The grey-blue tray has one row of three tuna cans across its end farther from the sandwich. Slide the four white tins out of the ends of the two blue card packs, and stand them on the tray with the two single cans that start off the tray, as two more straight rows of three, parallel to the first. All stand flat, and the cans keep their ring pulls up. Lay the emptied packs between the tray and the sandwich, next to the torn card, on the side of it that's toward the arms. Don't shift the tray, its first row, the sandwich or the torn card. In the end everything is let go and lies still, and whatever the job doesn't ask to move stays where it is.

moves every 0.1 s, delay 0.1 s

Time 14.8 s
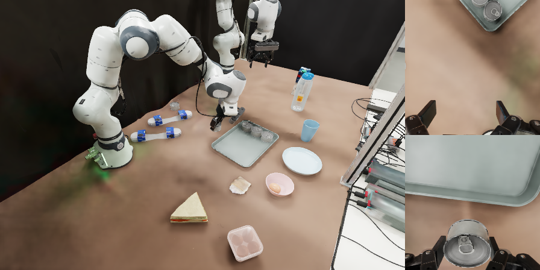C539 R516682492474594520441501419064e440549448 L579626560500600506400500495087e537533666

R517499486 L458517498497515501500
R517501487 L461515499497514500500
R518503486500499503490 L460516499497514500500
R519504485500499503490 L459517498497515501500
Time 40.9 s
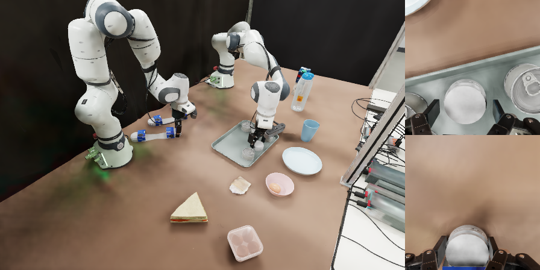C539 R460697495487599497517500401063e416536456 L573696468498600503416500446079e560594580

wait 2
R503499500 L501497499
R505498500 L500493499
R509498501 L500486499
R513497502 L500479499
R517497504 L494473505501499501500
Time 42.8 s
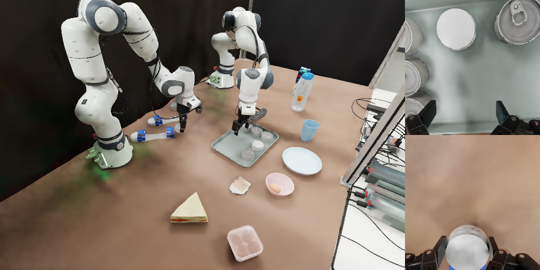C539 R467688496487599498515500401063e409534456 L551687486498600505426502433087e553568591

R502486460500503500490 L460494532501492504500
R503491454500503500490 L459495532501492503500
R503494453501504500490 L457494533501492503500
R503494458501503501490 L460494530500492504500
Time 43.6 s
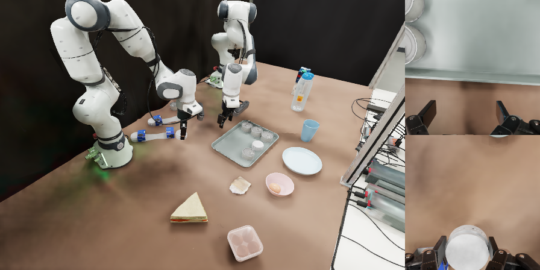C539 R471684473488599499505499400063e401532454 L530687503495600506436502423087e546557599

R515495458501505500490 L458493531501491504500
R516495461500504500490 L461493528500492504500
R522496462500505500490 L460493529500492504500
R528496463500505500490 L459493530500491503500
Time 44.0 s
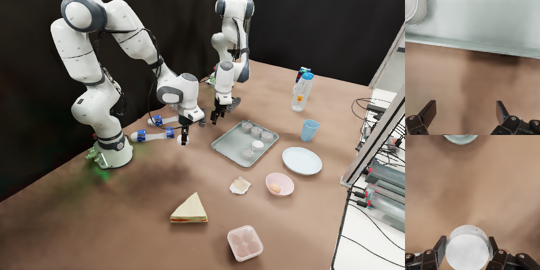C539 R474684462488599500498500400063e401532452 L520687511493600507442502418087e543553603

R529497468500505500490 L461493529500492503500
R533500470501506501490 L460493530500492503500
R536504472501507502490 L458493530500491504500
R536507476502507503490 L462493528500492504500
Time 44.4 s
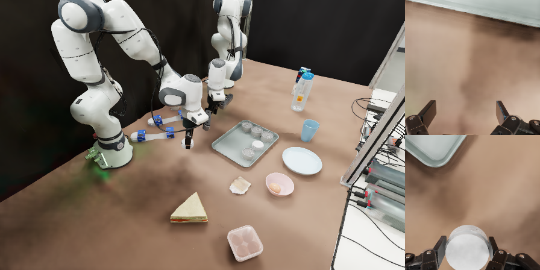C539 R481681453491600500491499400063e403532450 L510687519492599506448502414087e540550607

R540509478502508503490 L461493529501491504500
R544510479502508503490 L460493530501491503500
R542510482501508503490 L462493527500492503500
R544510484501508503490 L459493528500492503500
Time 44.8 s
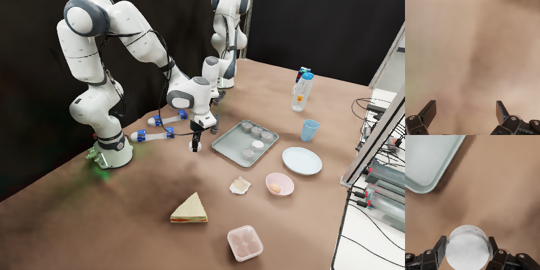C539 R491681447492600501483500401063e410534446 L500687528490599507455502411087e538547611

R546510486501509503490 L458493529500491504500
R544510487501508503490 L461492527500492504500
R546510490501508503490 L461493528500491503500
R548511493501508503490 L460493529500491503500
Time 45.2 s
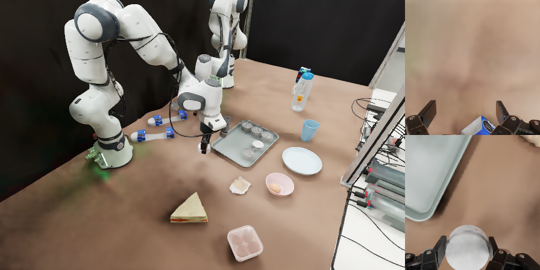C539 R502681444492600502474500403063e418536443 L489687536488599506461501408087e535546614

R545511495501507503490 L462493527500492503500
R546512500501507503490 L460493529501492504500
R546513505501507503490 L460494530501491504500
R543513507501506503490 L463494527500491503500
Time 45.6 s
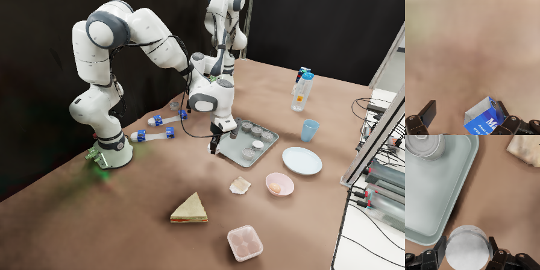C539 R514681444493600503467500406063e426540440 L479688544487599505468501405087e532544617

R544514511501506503490 L461494528500491503500
R544514514500505502490 L459494529500491503500
R541514513500505502490 L461494527500492503500
R541514515500505502490 L461495528500492503500
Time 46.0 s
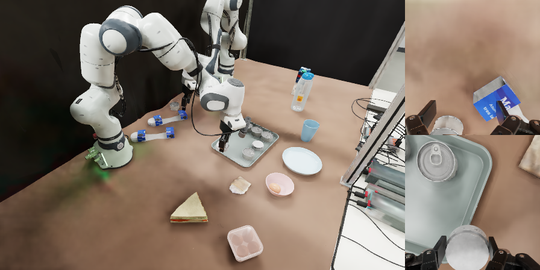C539 R525682449493600504461501408063e434544440 L469688552485599504476500403087e529544620

R540514514500505503490 L462495528501492503500
R538514513500504503490 L464495526501492503500
R530513507500503503490 L472494519501494503500
R526514505500502503490 L475494515500494503500
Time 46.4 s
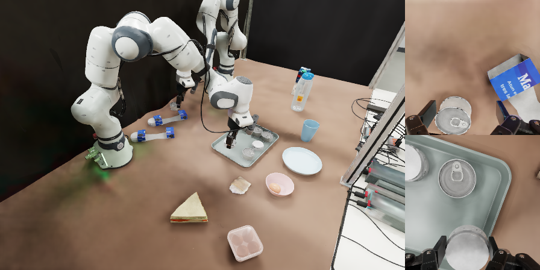C539 R535682455493600504456501410063e440549441 L459689560484599503482501402087e526543621

R523513502500502502490 L478494513500495503500
R521513502500502502490 L479495513500495503500
R519512502500502502490 L480495513501495503500
R517512501499502503490 L481495511501496502500
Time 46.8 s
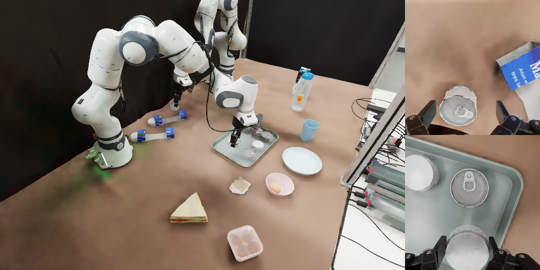C539 R540683458494600505455502411063e444552442 L455689564483598502486500401087e524543622

R515512500499502503490 L483494509501496502500
R514512499 L483494508500496502500
R514512499 L484495508500497502500
R513512498 L484495508500497502500
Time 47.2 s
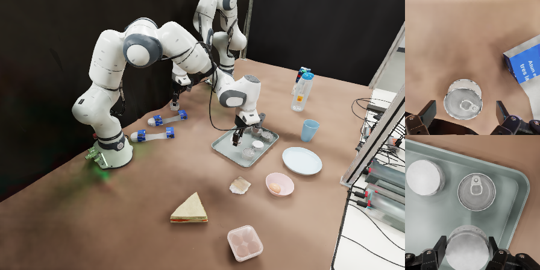C539 R543683460493600505453501412063e446554442 L452689566482598502488500401087e523543623

R512512497 L486496507501497502500
R509512496 L489495504501498502500
R507512494 L490495502
R506512494 L491495502
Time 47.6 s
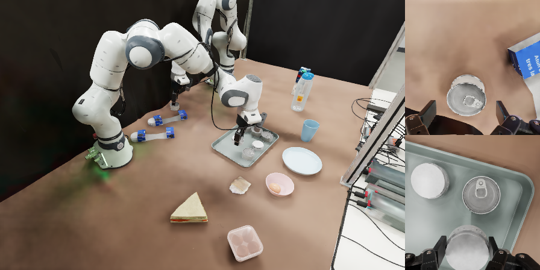C539 R545683461493600505453501412063e447555443 L450689568482598502489500401087e522543623

R505512493 L491495502
R505511494 L491495502
R505510495 L492495501
R504508497 L493496500
